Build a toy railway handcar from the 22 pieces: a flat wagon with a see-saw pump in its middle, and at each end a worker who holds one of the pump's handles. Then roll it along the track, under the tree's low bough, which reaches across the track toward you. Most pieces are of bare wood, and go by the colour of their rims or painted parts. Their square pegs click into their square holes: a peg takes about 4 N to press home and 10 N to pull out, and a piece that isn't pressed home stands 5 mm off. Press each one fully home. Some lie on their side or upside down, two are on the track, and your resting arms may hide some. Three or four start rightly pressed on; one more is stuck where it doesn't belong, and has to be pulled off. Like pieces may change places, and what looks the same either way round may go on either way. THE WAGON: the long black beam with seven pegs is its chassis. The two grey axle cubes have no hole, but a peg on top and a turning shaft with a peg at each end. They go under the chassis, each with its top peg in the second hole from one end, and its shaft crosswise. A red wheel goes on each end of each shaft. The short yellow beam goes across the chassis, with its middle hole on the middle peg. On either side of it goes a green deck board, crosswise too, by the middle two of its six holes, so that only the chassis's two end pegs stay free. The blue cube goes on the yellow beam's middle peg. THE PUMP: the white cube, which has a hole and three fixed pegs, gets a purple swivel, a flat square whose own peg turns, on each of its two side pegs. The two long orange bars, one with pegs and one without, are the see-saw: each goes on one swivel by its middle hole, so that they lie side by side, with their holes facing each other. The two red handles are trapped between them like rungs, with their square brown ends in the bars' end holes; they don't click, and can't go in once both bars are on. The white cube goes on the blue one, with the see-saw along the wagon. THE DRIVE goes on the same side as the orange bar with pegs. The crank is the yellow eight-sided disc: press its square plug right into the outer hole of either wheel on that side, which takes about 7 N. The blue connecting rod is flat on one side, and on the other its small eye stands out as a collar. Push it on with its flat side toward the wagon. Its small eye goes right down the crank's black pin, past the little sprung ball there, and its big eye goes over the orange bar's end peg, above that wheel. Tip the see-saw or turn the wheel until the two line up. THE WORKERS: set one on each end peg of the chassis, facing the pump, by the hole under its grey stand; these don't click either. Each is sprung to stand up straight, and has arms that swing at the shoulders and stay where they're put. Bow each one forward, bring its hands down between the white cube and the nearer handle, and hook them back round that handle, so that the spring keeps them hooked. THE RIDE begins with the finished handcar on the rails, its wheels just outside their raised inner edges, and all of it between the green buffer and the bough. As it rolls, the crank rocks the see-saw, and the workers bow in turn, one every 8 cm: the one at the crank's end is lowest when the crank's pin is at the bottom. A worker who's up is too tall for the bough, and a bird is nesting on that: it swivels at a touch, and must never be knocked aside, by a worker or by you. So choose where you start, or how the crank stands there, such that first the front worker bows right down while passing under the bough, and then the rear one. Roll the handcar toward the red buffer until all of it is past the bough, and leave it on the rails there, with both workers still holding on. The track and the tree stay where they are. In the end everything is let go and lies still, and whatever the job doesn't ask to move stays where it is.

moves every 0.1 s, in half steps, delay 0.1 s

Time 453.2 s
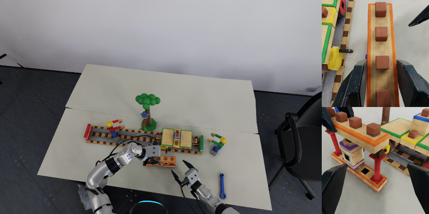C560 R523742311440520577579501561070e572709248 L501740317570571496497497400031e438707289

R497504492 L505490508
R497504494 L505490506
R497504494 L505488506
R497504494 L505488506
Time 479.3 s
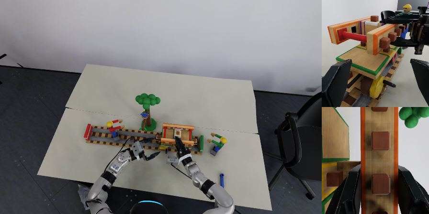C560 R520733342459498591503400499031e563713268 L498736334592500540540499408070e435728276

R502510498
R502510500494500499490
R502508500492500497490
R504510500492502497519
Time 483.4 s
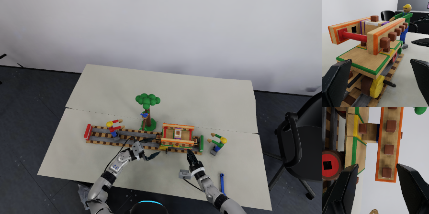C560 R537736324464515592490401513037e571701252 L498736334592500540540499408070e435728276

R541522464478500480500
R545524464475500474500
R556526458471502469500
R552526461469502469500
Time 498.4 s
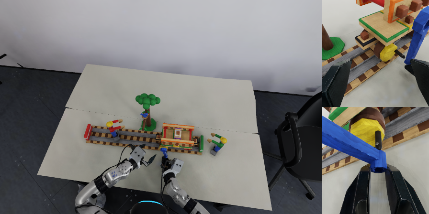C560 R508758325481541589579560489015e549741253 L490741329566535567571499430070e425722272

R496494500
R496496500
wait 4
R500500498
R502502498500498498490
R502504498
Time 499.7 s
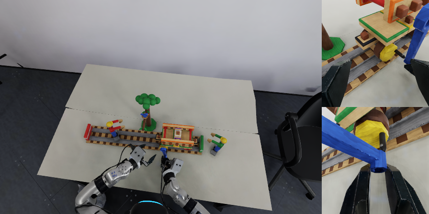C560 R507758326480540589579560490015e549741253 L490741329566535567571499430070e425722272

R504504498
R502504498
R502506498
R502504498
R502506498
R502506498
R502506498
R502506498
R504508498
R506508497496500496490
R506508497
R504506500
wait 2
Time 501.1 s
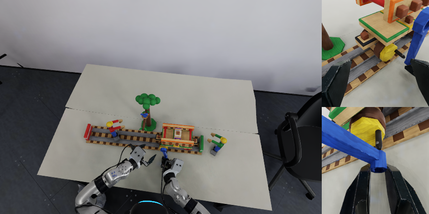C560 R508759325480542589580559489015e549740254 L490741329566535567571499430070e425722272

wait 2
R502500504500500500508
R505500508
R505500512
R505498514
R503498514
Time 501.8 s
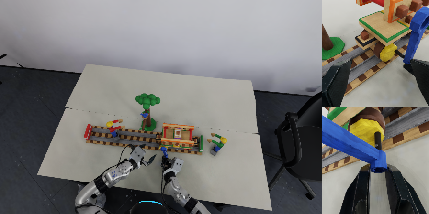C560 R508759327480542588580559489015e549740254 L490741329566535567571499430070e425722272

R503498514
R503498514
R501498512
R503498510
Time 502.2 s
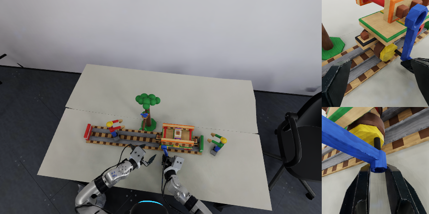C560 R509759328480543588580559490015e549740256 L490741329566535567571499430070e425722272

R501498506
hold
hold
hold
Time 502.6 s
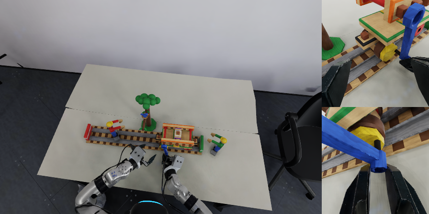C560 R509759329480543588580559489015e549740256 L490741329566535567571499430070e425722272

R501498506
R503498510
R503498512
R503498512
R503498512
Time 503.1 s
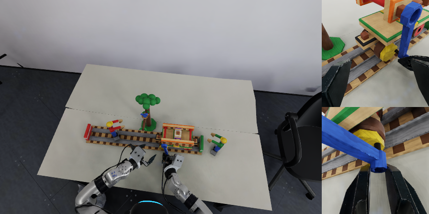C560 R509759330480543588580559490015e549739257 L490741329566535567571499430070e425722272

R503498512
R503498508
R503498506
R502498504
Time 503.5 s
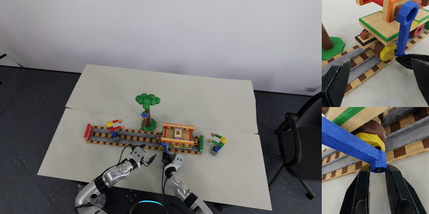C560 R509759332480543588580559490015e549739258 L490741329566535567571499430070e425722272

R502498504
hold
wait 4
R502498504500502498509
R503496508
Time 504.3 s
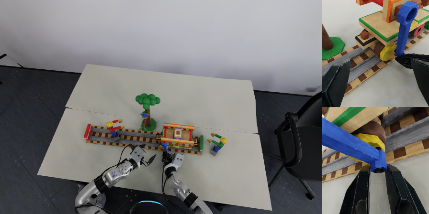C560 R509759332480543588580559490015e548739258 L490741329566535567571499430070e425722272

R503496510498502500500
R503498512
R503498508
R503496506
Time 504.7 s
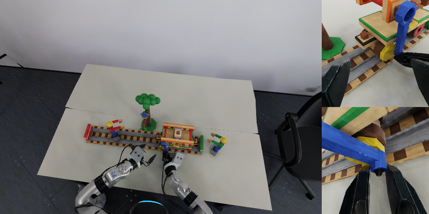C560 R509759334481544588580559488016e548739259 L490741329566535567571499430070e425722272

R500496502
hold
hold
R498496502
R498496502
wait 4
R500498500500500500517
R502500500500500500517
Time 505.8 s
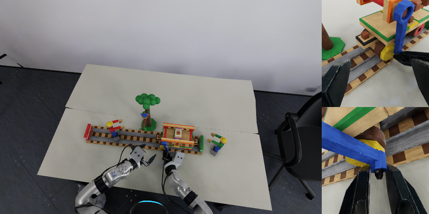C560 R510759334481544588580559488019e548739259 L490741329566535567571499430070e425722272

R502506496498500498510
R499510494
R499508494
R499508494
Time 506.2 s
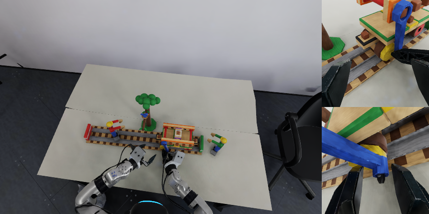C560 R510758335482543588580559488032e548739260 L490741329566535567571499430070e425722272

R502502482
R503498472
R505494467
R504498478
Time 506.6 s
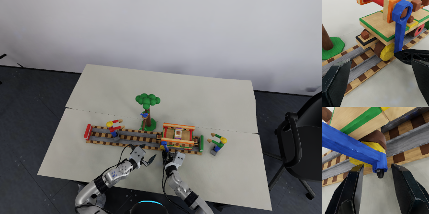C560 R510757332482544588579559487032e549739258 L490741329566535567571499430070e425722272

R504498480
R504502480
R506500477
R506500479
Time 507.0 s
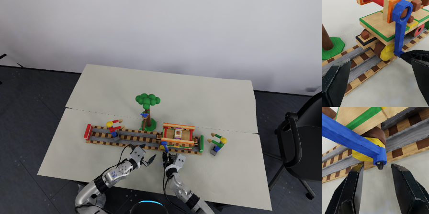C560 R510755329481543588579560488032e551738256 L490741329566535567571499430070e425722272

R506500479
R506500481
R505502485
R503506490
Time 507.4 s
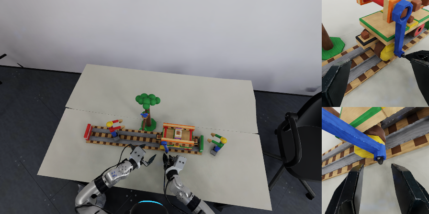C560 R511754327481543588579560488032e552738255 L490741329566535567571499430070e425722272

R503508494
R503510494
R503510494
R503510494
R503510494
R503510494
R503510494
R503508494
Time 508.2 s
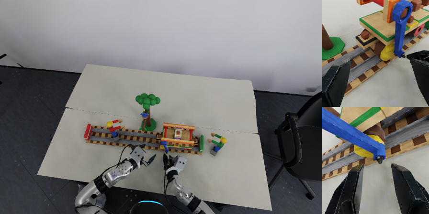C560 R511754327481543588579559488032e552738255 L490741329566535567571499430070e425722272

R502504496
R500504498
hold
hold
R528490495503506490510 L494498501504488500471
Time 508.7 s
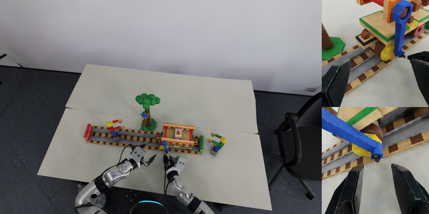C560 R512755326482544588580559487032e553738254 L490741329566535567571499430070e425723271

R556478495506514481510 L488498503510474499471
R560472494508514481506 L492494503510474497483
R560468496508514483500 L488490505512476497500
R568468497508514483500 L479490508512474497500
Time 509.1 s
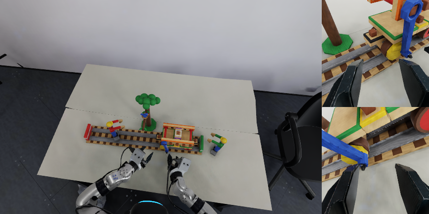C560 R520752325491543590584551484041e556736252 L488741330557533575580501440042e425725270

R576466497508516483500 L475492508512472497500
R578466496508516483500 L471488511514472497500
R580466496508516483500 L465488511514472499500
R580468498508516483500 L463488510514472499500
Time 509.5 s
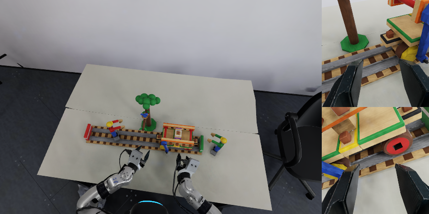C560 R534747324506539592589541478041e562731249 L481741332541528587590504456042e426727268

R580468498510516483500 L463488510512472497500
R582468500510518481500 L461488512512470497500
R580468500510518481500 L459488512512472497500
R583468502512520477500 L453490515514470497500
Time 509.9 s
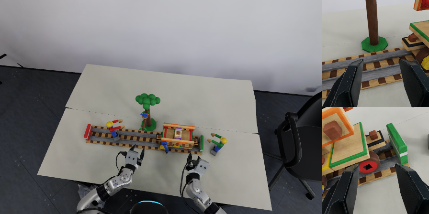C560 R546743324517534593590533471041e566726246 L475740334527523594596505471042e426729266

R587472502512522475500 L447490515514466497500
R573476503510518477500 L455492514512470499500
R571480505512520475500e499502492 L449492515512468499500
R573484507513522471500e496512496 L439494518514464499500
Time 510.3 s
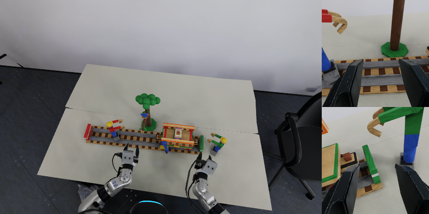C560 R558739324531526592590522463041e568723244 L467739337509516598599505490042e427731264

R571490511515528466500 L430492523516458496500
R564494514513528465500 L426490525516456498500
R549502529513526467500 L430492527516458498500
R540510536509522471500 L440492526514464499500e527518507
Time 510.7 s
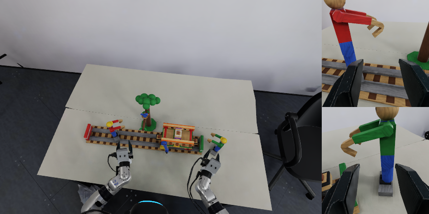C560 R568737327547511588587510452041e566727246 L455738341485509599599504515042e429733264

R532514537506518475500 L450494523512470499500
R524510518502512484500 L462494522508478501500
R515506505499506492500 L472492521508484503500
R506502499 L482496518506488501500
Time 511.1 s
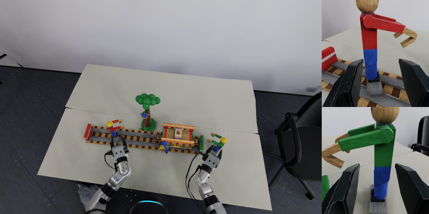C560 R572739332556502583583501444041e562731252 L446737346467503594594501533042e433736266

L487498515504492500500
L491498515504494500500
L493496513504494502500
L495496513504494502500
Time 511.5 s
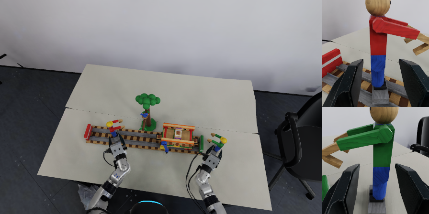C560 R573739332556502583583501444041e562731252 L443737348462501592592501538042e435736268

L493496513
L499498510
L503496506
L506496501
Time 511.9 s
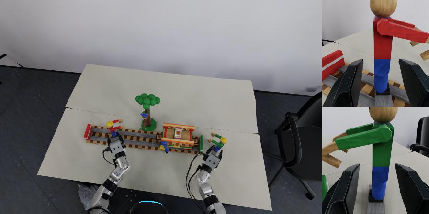C560 R573739332556502583583501444041e562731252 L441737350459501591591501541042e436735269

L508496501
L508494501
L508496501
L508496501
L508496501
L508496501
L508496501
L508496501
L506498499
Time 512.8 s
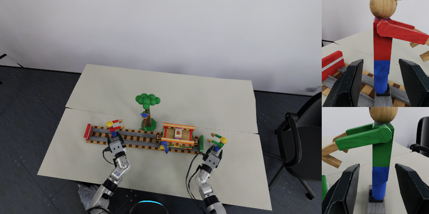C560 R573739332556502583583501444041e562731252 L441737350460500592592501540042e436735269

L504500500
L504500500
L504500500
L504500500
L504500500
L504500500
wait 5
R509498509502504500500 L493498513502496500500
R518498516504508498500 L488498525
R522500516504508500500 L483500528504494500500
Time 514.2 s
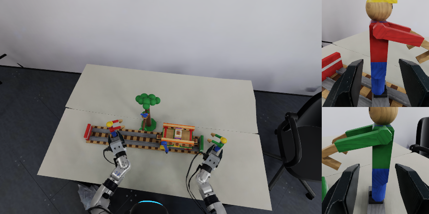C560 R573739333557501582582501443041e561731253 L442736351460499592592500540042e436735270

R519502514 L480502524
R515498515 L482502520
R511498515 L484502518
R511498513 L485502515
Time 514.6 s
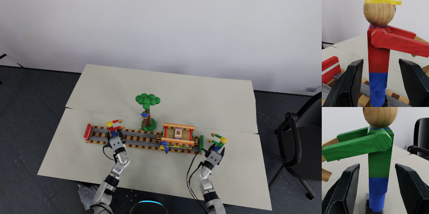C560 R577739336559500581581501441041e560731256 L440736356459498591591500541042e439734273

R509500513 L487500515
R509500513 L487500515
R507500511 L489500511
R505500506 L493500507
